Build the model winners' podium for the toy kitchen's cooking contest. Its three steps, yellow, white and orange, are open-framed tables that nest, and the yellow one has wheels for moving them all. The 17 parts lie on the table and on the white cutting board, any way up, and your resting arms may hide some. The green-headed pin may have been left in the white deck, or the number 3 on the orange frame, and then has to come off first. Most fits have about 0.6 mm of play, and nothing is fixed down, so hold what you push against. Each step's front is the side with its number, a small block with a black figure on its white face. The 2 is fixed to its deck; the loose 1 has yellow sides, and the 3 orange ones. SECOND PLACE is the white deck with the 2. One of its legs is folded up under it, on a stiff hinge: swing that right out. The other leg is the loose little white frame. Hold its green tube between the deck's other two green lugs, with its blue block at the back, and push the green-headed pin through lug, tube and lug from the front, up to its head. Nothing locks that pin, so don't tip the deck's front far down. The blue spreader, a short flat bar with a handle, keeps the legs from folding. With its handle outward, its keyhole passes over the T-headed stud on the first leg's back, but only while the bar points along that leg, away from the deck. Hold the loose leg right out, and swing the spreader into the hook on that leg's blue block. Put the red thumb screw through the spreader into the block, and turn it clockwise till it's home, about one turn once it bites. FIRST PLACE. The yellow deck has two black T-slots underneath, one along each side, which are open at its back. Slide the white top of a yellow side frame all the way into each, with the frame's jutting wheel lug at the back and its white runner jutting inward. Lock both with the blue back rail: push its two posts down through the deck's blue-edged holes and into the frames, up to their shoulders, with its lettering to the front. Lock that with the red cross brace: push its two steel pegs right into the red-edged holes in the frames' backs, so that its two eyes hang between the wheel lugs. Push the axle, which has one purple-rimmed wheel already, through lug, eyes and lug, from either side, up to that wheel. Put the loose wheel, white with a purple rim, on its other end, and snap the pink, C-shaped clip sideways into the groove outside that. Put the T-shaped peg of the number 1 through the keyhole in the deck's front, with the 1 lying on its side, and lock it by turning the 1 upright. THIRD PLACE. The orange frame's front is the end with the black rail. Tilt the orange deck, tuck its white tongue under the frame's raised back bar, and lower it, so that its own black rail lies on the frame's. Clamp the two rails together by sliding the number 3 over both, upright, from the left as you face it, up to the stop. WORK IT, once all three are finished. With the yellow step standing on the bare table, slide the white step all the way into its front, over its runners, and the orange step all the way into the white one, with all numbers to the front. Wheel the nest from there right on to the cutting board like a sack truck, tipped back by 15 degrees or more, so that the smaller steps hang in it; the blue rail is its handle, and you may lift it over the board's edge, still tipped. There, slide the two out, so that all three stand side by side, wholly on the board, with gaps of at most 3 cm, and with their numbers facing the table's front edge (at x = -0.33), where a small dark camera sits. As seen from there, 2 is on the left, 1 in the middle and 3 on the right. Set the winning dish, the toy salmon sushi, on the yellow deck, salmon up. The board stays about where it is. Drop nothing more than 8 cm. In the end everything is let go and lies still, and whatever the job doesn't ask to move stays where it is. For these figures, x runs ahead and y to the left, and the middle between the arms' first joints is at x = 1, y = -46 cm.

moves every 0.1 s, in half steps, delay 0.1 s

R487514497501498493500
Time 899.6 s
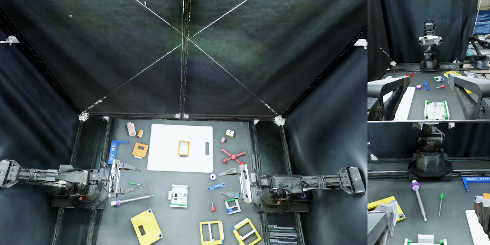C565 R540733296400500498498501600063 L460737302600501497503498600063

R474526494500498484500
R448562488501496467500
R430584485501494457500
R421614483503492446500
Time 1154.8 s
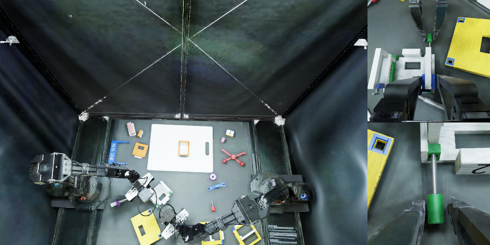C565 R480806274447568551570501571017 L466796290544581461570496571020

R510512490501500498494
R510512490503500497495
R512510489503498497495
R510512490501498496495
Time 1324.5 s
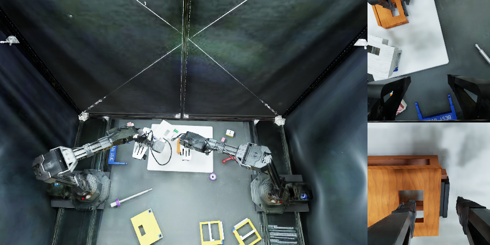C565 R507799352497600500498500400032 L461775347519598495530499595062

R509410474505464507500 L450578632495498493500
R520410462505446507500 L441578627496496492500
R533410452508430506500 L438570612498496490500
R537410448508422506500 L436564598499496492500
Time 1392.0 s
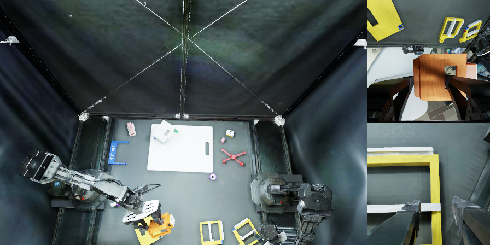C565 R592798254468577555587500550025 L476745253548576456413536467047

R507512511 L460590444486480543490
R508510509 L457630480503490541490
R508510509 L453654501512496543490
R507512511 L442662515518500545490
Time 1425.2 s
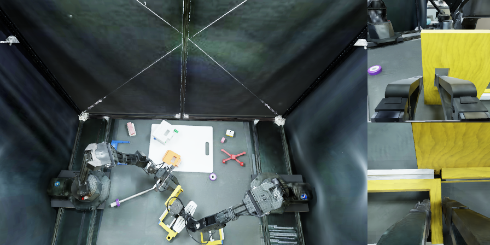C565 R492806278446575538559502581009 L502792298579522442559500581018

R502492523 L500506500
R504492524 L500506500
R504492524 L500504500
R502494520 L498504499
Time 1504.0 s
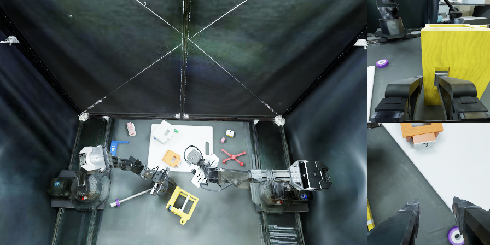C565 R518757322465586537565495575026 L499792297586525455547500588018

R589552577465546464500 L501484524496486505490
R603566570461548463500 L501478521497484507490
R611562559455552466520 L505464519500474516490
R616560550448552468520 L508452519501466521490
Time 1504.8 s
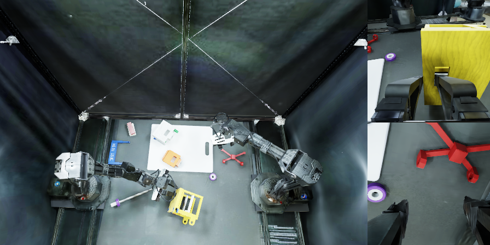C565 R560772350512599489597490522045 L501784295586545475528502596018

R562574496443542503500 L513446519498452532490
R547598497448538510500 L511448519496452533490
R526610493460530511500 L508456519493454538490
R514610489467524512500 L503462518490456541490
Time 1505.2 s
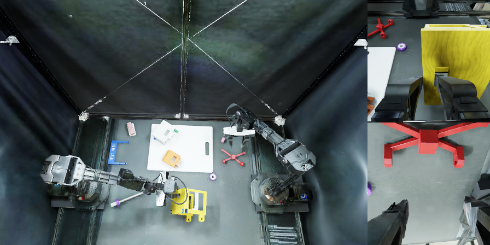C565 R575784353503590457600495496045 L502779295577564496504502600018

R501582486478514508500 L500464516487460541490
R493554484487506507500 L498468512489464542490
R487528484492500504500 L496478517489466545490
R484514485 L497478523486468546490
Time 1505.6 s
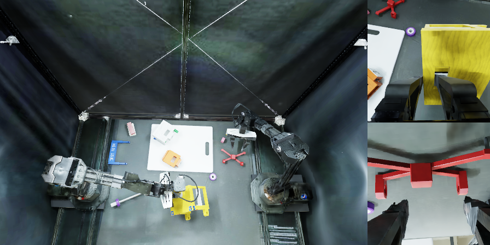C565 R578796353494585447599498486045 L501775295560580506486503599018

R484508487 L497482523485474547490
R482506488 L495486522484478549490
R482506488 L494488523482478547490
R483506489 L494490523482480545490
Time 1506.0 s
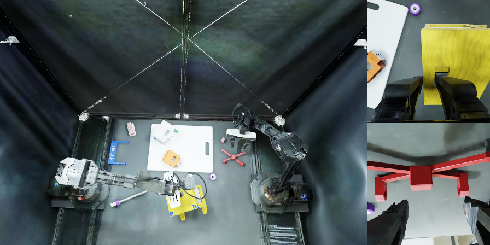C565 R578797353493584447599499485045 L499775295529595506474502597018

R482506488 L494496523480474540490
R483504489 L495498519479466539490
R486504489 L496500520478460536490
R489502491 L496502520481456536490
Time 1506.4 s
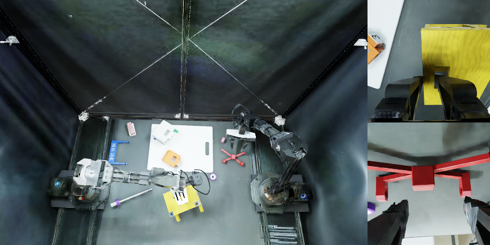C565 R578797352493584446599499485045 L498777296506600500466502594018

R489502494 L495500522482458535490
R491502492 L494498521484462533490
R492502494 L496492520487468523490
R492502494 L496488520490474515490
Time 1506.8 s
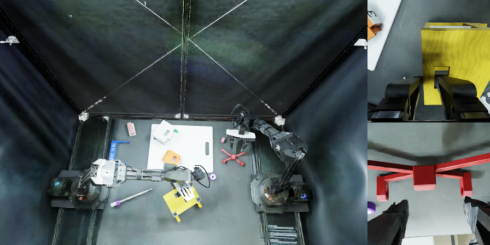C565 R577798352493584446599499485045 L496781297483598490447499585018

R491500492 L500484516492482507490
R492502494 L502482517495486503490
R487496497502496501500 L501480514496488499490
R486492499504496501500 L499482514496490499490
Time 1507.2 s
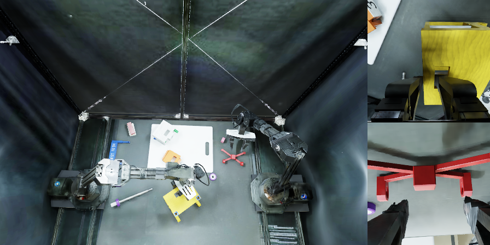C565 R577798352493584446599499485045 L496781297478597487443498582018

R486492499 L499480514496490499490
R487494500 L499480517496490499490
R490494500 L499480514496490499490
R489494501 L500478516497490497490
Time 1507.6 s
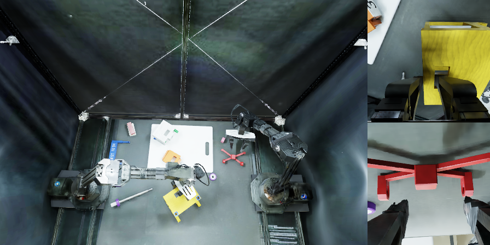C565 R577797352493584446599499486045 L496781297478597487443498582018

R490494500 L499480514498490499490
R489494501 L500480516497490497490
R489494501 L500480516496490499490
R490494500 L499480514496490499490
R490494500 L499480514496490499490
R490494500 L500480516498490499490
R490494500 L500480516498490499490
R490494500 L500480516496490499490
R489494501 L500480516496490499490
R490496500 L500480516497490497490
R490494500 L500482516497490497490
R485502490500494503500 L498474522495486496490
R478510480499492502500 L495464529495482496490
R477524471497492503500 L495472519495488493490
R482534462496494502500 L498480506495494491490
R486536466 L499484502495498491490
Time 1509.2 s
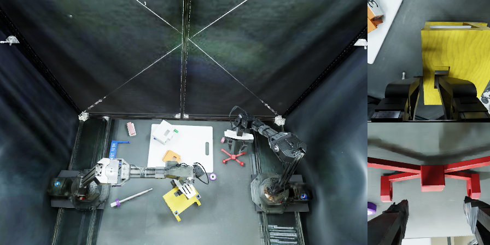C565 R575800349494584446599500488045 L496782298478597486442498581018

R491534470 L500486500496498492490
R492526475 L497492500495496496490
R492522478 L494498501496496499490
R494514482 L493496505494494501490
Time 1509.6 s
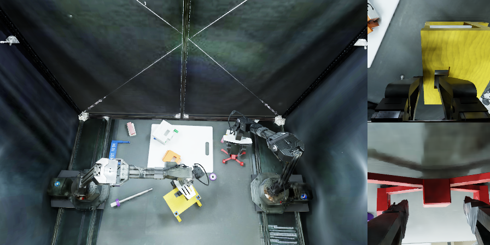C565 R574805346493583445599500488045 L496783297481597486443500582018

R491508485 L495494503496494499490
R493506487 L495496503496494502490
R493504489 L496494505496494502490
R493502489 L496492505496494502490
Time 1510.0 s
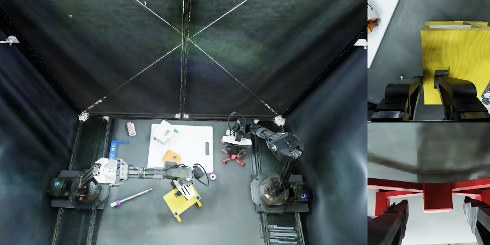C565 R574806345493583445599500488045 L496783297482597486443501582018

R493502492 L495494503496494502490
R495500493 L497492507497494500490
R497498497500498500500 L500488510497492500490
R496498499 L500488510497492500490
R495498496 L500490510497492500490
R495498496 L498490509497492500490
R494498498 L498490509497492500490
R495498496 L498490509497492500490
R494498498 L500488510497492500490
R495500496 L500490510497492500490
R496498499 L498490509497492500490
R496498499 L498490509497492500490
R495500496 L498490509497492500490
R495498496 L498490509497492500490
R496498499 L500488510497492500490
R495500496 L500488510497492500490
R495498496 L498490509497492500490
R496498499 L498490509497492500490
R496500499 L500488510497492500490
R495498496 L500488510497492500490
R492498501503496500500 L497490513497490500514
R487496507504496501500 L496492517496488502506
R488496506504496501460 L496492517496488502500
R489498504504496501460 L495492516496490502500
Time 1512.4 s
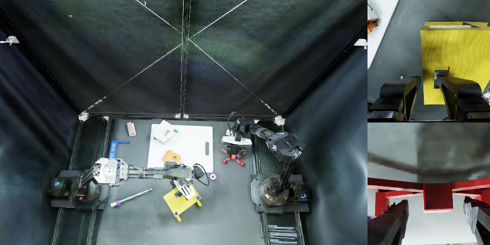C565 R574806345494584445599500489045 L496783297482597486443501582026

R490496502502498501470 L495492516496490502500
R490498502502498501480 L495492516497490503500
R492498504503498500480 L495492516497490503500
R490498502502498501480 L495492516496490502500
R490498502 L500484516497490500500
R492498504 L505478517497490497500
R490498502 L506472518497490497500
R492498501 L506470518497490497500
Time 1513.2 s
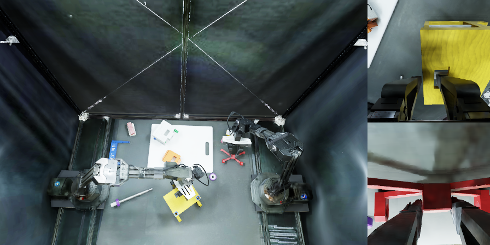C565 R574806346494584446599500490022 L496783297481597486443501582024

R492498501 L505464519497490500500
R493498499 L506460521497490500500
R493498499 L505458522497490500500
R494498501 L505458525498488499500
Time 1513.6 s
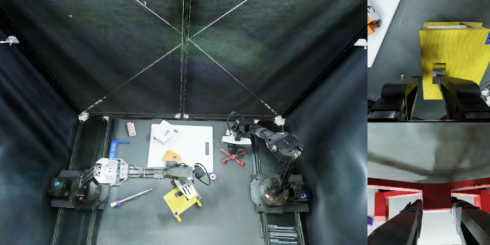C565 R574806346494584446599500490022 L497780297482597486444501583024

R492498501 L504464524498488499500
R492498501 L504470524497488500500
R492498501 L501478521497488500500
R493500499 L501480521496488499500
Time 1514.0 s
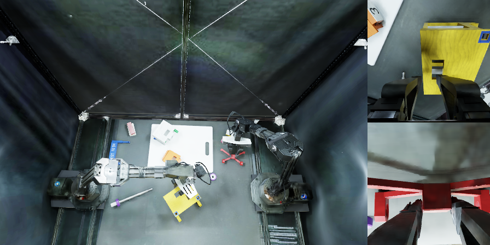C565 R574806346494584446599500490022 L498776297482597486444501583024

R495500496 L499486517497490500500
R499500494500500500490 L494488513497492500500
R501500493 L497488513498494499500
R498500493 L497486513497492500500
R497500495 L496488515497492500500
R498500496 L496486515497492500500
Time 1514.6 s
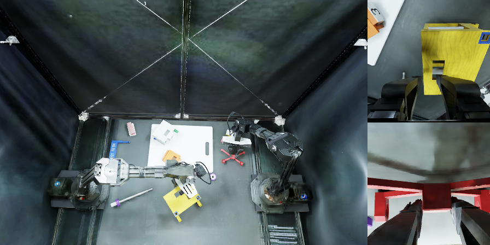C565 R574806346494584446599500489022 L498776297482597486444501583024

R498498496 L496488515497492500500
R498500496 L496486515497492500500
R498500493 L496488515497492500500
R498500496 L496486515497492500500
R498500496 L496488512497492500500
R498500496 L494488513497492500500
R497500495 L496486515497492500500
R497500495 L494484513497492500500
R498500496 L494486513497492500500
R498500496 L496486512497492500500
R498500496 L494486513497492500500
R497488495 L497476523494488501500
R497478495500502500490 L499466530494484501500
R493458497501498498490 L491458549493476499507
R487442500504492498490 L486454566493468499507
R486432489510482488490 L475458601491450498500
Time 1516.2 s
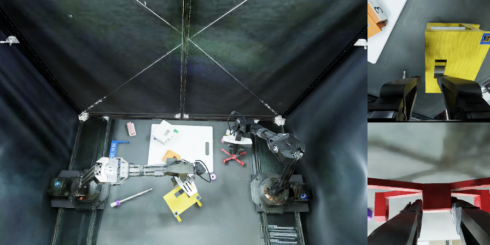C565 R574803345495583445599499489022 L497775299481597485442501581026

R481428472512472479490 L466462627490438497500
R480424455521458468490 L452470649488424496500
R482424446527448457490 L439476654488418496500
R480418448538446456490 L426478649489414494500
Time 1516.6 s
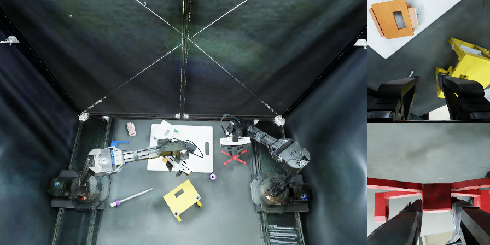C565 R573792341512586450599487502022 L493773316487596476421504561030

R479416452545448457490 L417482641488412496500
R479408460556452466490 L409484632488410493500
R479402462562454471490 L401488626488410493500
R473396463569460481490 L392498614487410494500
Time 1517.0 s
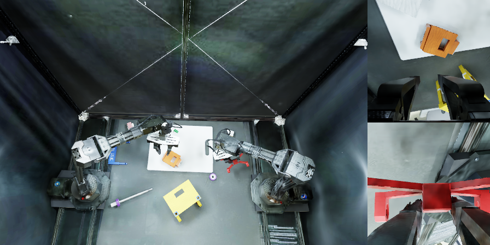C565 R570776331550586486585454525022 L478773342504595468401508511030

R469394462573462490490 L389504606487410494500
R451414463575466499490 L386520590487408494500
R435434463576466508490 L385530582487408494500
R410464455573466521490 L382538569487408494500
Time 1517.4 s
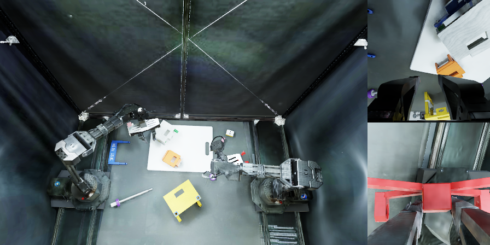C565 R565761324554577533576438519022 L460778359522593469408509462030

R392486449570464528490 L378542558488408496500
R380498431564460539490 L375544546488406496500
R378502419560458543490 L374544535488406496500
R383502400552454550490 L374544522488406496500
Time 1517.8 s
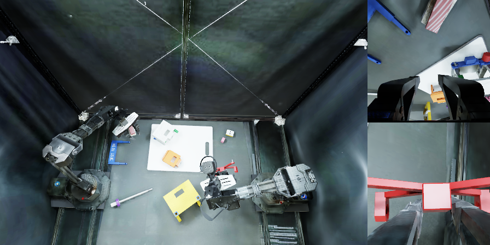C565 R547758315532563571583445511022 L439788368536591479438507422030

R388502384545452552490 L375546512490406497500
R401500368536450555490 L388542502490412497500
R411498359528448554490 L399538495490422497500
R430496351521448553490 L428524493490440497500
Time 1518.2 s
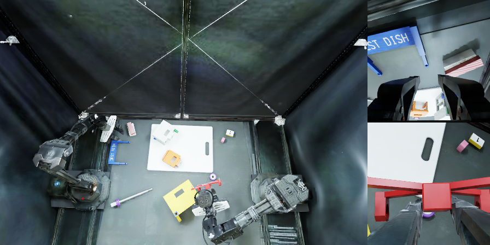C565 R531759299499547588591465520022 L422796369542591494476504403030

R438496344516448554490 L449514493493456497500
R455510353511452547490 L475504495495472496500
R466524364506456541490 L484500497495482496500
R481552400503466528490 L490496500495486496500
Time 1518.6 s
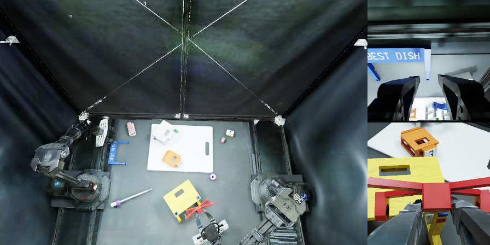C565 R520761272458530585588491547022 L413800368542591502499502400030

R490572430503476518490 L492496501494486495500
R497570462502486510490 L493496499494486495500
R501558483502494504490 L491496498494486495500
R503530490 L491496498494488495500
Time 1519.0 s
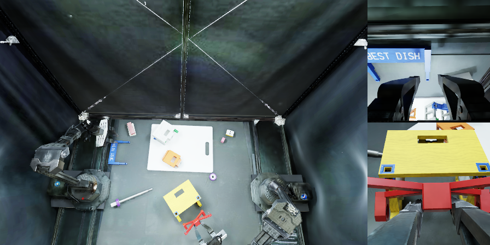C565 R518772261446525580583499556022 L413800368542591502499502400030

R503512493 L492496501495488496500
R501498496 L493496502495490496500
R498492496 L496498505495492496500
R498492496 L496498502495492496500
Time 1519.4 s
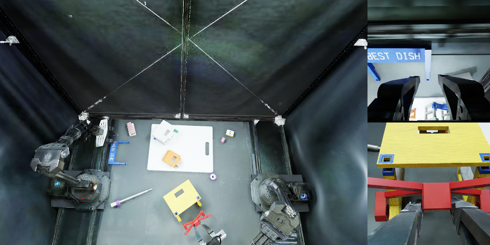C565 R518775261445525580582499557022 L413800368542591501499502400030

R500492497 L496498502495492496500
R498492496 L496496505495490496500
R498492496 L496498505495490496500
R499490494 L496496505495490496500
R500490497 L496496505495490496500
R500492497 L496498505495490496500
R500492497 L496496505495490496500
R501492496 L496496505495490496500
R501492496 L496496505497490495500
R500494497 L496496505495490496500
R500494497 L496496505495490496500
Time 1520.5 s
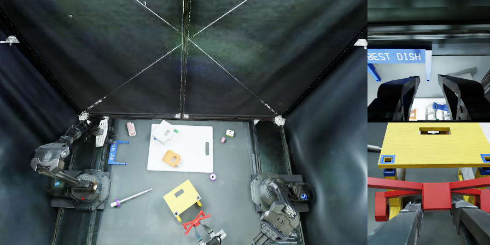C565 R518775261445524580582499557022 L412800367542591501499502400030

R500496497 L496496505495490496500
R500494497 L496496505495490496500
R500494497 L496496505495490496500
R500494497 L496496505495490496500
R500494497 L496496505497490495500
R503496497 L497496503497490495500
R501496498 L497496503495490496500
R503498497 L496498502495490496500
L497496503495490496500
L496496505495490496500
L501506498494490495500
L502518494489488494500
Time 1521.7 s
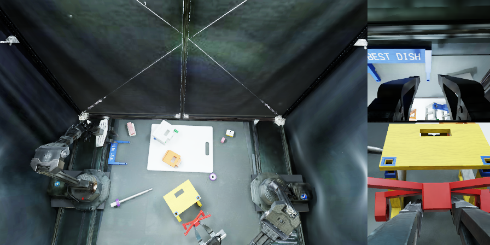C565 R518775261445524580582499557022 L413800368542591501499502400030

L508526493491490495500
L511532493491490495500
L512530494493490497500
L509528495493490497500
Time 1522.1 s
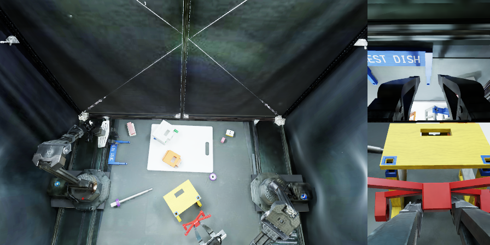C565 R518775261444524579582499558022 L414804367542591500499500400030

L508522493494490495500
L505518494494490495500
L501512496493490497500
L499508494493490497500
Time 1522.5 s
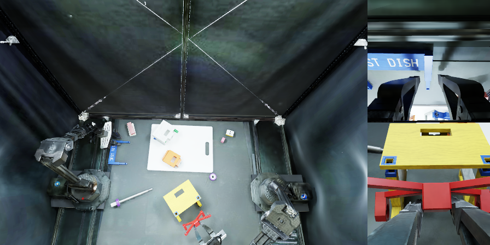C565 R518775261444524579582499558022 L416808368542591500499500400030

L498504496494490498500
L497502495495490496500
L497502495493490497500
L497500495493490497500
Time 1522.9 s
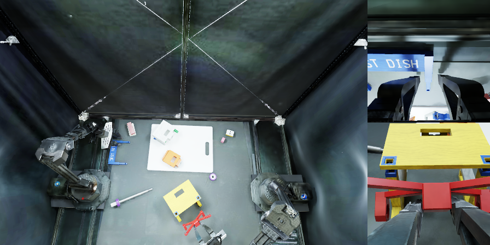C565 R518775261444524579582499558022 L417809367542591500499500400030

L494498501495490496500
L495498503495490496500
L493498502495490496500
L493498502495490496500
L493498502495490496500
L495498503495490496500
L494498501495490496500
L494498501495490496500
L495498503495490496500
L495498503495490496500
L493496502495490496500
L493498502495490496500
L495498503495490496500
L495498503495490496500
L495498503495490496500
L495498503495490496500
L493496505495488496470
L492496504497490497470
L493498505497492497483
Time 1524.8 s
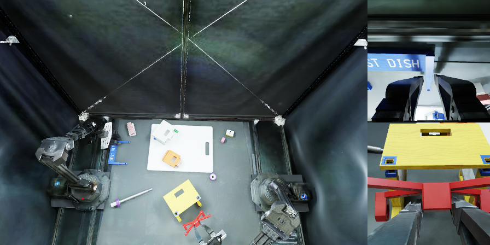C565 R518774261444524579582499558022 L416809367543590499500499400015

L495498503498494499489
L496498502498494499489
L496498505498494499490
L497498503
L496498502
L496498502498494499490
L497498503
L496498505498494499490
L496498502498494499490
L496498502498494499490
L496498502
L496498502498494499490
L496498502
L497498503
hold
L497498503
L498486506
L498472512501496498490
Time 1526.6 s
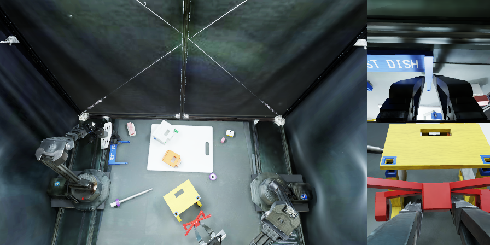C565 R518775261444524579582499558022 L416809367543590499502498400012

L503452513504500498490
L505436509507504498490
L521414506512518494490
L536398503516532493490
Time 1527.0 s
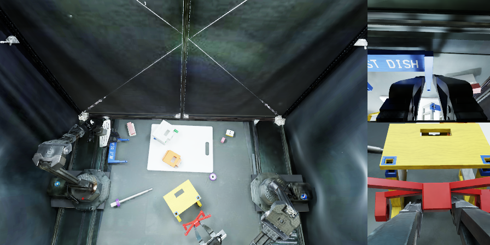C565 R518775261444524579582499558022 L417801368544590500501500400012

L557382497523548490490
L573372490529560490490
L582374479531568487490
L581380473533570485490
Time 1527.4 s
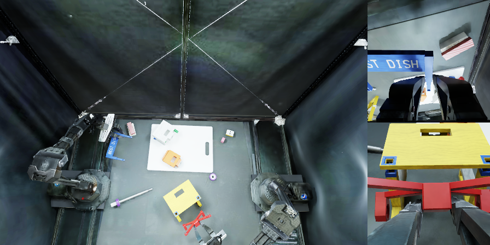C565 R518775261444524579582499558022 L426782367549587498473513404012

L582406469535572482490
L585426466536572481490
L586450467536570481490
L587464465535570479490
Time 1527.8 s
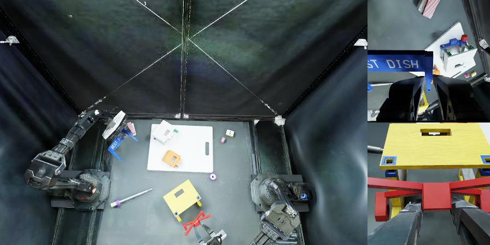C565 R518775261444524579582499558022 L438769363554584493441531425012

L587468460536568478490
L586470457536568475490
L585470453536568475490
L583470449537568473490
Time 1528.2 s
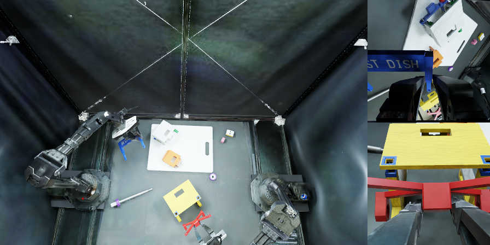C565 R518775261444524579582499558022 L454763354560578485421554470012

L582466443537566471490
L580466439535566469490
L578466435536566468490
L577464431538566466490
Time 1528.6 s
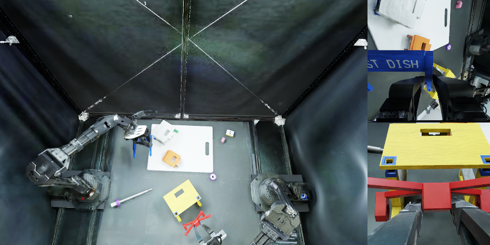C565 R518775261444524579582499558022 L465760346563574476426567511012

L574462424536564465490
L571462421535564464490
L568460416534564461490
L566460412534564458490
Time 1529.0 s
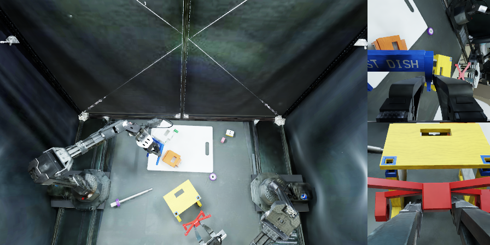C565 R518775261444524579582499558022 L479754331565567464458571556012

L561460408534562455490
L558458403534560455490
L553458399532560454490
L550456397531560453490
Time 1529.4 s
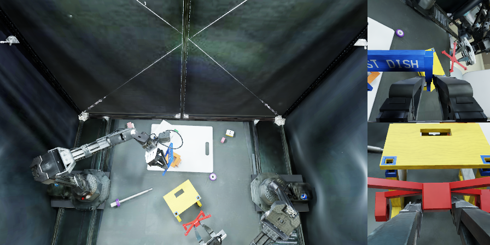C565 R518775261444524579582499558022 L487750317565561453496564577012

L541476389526558452490
L533492386525558450490
L529524382522556451490
L523546380520554450490
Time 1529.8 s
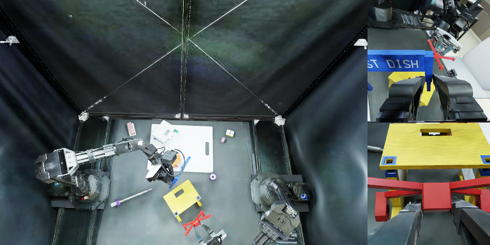C565 R518775261444524579582499558022 L495746296560552439547539579012

L515562386518548453490
L510568395515542456490
L505554421511530468490
L503540443505518478490
